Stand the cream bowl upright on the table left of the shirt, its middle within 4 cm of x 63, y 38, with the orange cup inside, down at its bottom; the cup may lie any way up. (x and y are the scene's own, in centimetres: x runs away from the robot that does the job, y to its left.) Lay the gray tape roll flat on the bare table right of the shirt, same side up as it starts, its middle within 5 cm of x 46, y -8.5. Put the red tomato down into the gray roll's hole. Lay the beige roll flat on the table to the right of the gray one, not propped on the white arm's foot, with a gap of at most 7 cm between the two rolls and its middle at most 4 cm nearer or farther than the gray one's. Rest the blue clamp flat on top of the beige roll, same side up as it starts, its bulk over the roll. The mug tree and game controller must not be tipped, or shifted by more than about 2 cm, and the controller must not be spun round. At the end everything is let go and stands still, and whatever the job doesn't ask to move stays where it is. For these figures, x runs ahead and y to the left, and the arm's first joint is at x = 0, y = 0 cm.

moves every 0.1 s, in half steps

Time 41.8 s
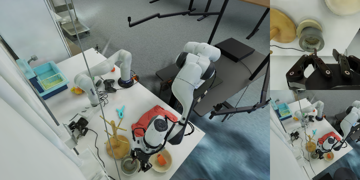C549 R499734305469591471569501427054e583638415

R500494502
R503500505
R505502505
R505502505
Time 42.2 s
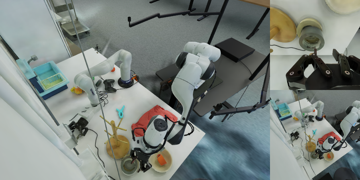C549 R499733305469590471568500427054e583638415

R505502505
R505502505
R505500503
R505500503
R504500503
R504500503
R504500503
R504500503
R504498503
R504498501
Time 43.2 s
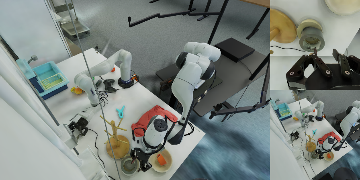C549 R499734306469591472568500427054e583638415

R504496501
R502496500
R502496500
R502496502
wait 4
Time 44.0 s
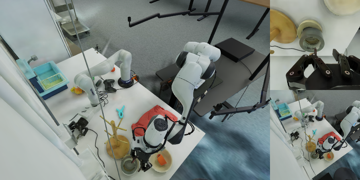C549 R500733306469591472568500427054e583638416

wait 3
R498518500
R498536502
R491556496
R482568488
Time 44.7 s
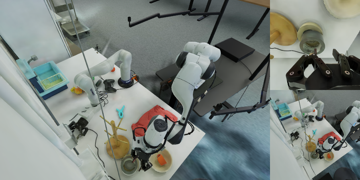C549 R500737307470592473568501427054e583639415

R477568481
R471562474
R468552467
R468542465495500503500
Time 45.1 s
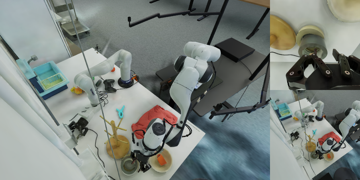C549 R499745307470592474568501427054e581645414

R472534468
R475530470
R479528473
R481528476
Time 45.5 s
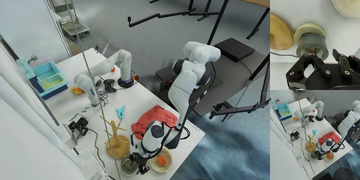C549 R497748305469591473568501427054e580651414

R482530478
R482528478
R486524481
R487518483
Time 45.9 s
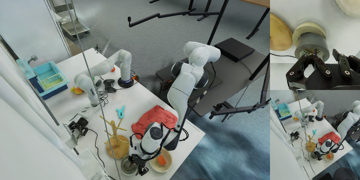C549 R496750304469591473568502427054e579655414

R489514485
R491510486
R493510486
R492510488
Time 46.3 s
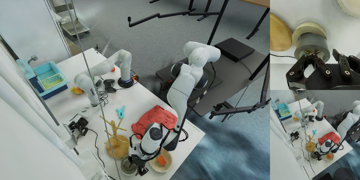C549 R496752305470592474568502427054e579657414

R493506486
R491494482
R492482480493500503500
R495480483
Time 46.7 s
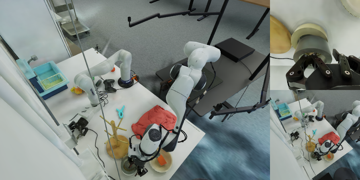C549 R495754304470592474568501426054e579660414

R499480485
R499482487
R500486492
R501492496
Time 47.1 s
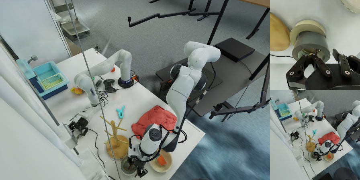C549 R495752303469591472568501427054e579660414

hold
hold
hold
R502500500500500500460
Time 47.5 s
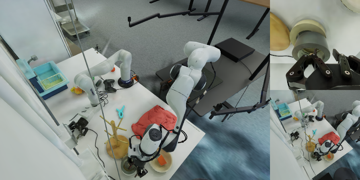C549 R495752302469591472568501427053e579660414

R502500500500500500460
R502500500500500500460
R502500500500500500460
R502500502500500500469
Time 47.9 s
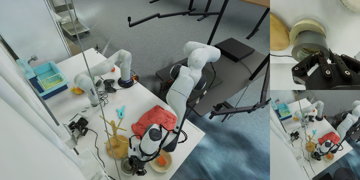C549 R495752302469591472568500426021e579660414

R502500502500500500479
R502500502500500500480
R502500502502498500480
R502500502502498500480
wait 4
R501474504
R501448504
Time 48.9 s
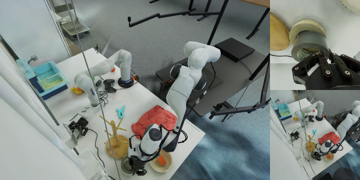C549 R495751302469591472568500427020e579658414

R529426518500492500490
R556408534500488500490
R579426555502488498490
R596450571503488496490
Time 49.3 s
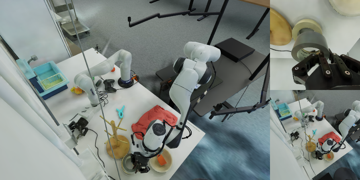C549 R500742304469590469571501430020e582645414

R601472582503488496490
R581484572503490496490
R563488582502498498490
R545484589502506498490
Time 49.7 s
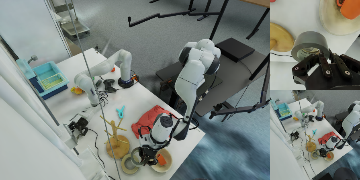C549 R511742314472591470573500432020e587629417

R535480599502512500490
R524478583500512500490
R516476583500516502490
R507476585498518502490
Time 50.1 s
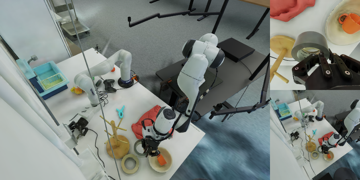C549 R515742327470591472570501428020e590620421

R501478592498520502490
R499480573498516500490
R495478574498516500490
R491478576496518501490
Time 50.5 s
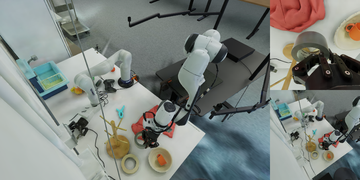C549 R514742340468592475564501423020e592614424

R487478583496520501490
R491480565496518501490
R490480567496518501490
R490478567496520501490
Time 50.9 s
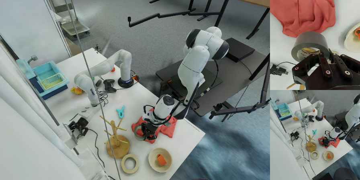C549 R513742353466591478557502418020e593610427

R486478577496522501490
R488478559496518501490
R489478561496518501490
R489478565496518501490
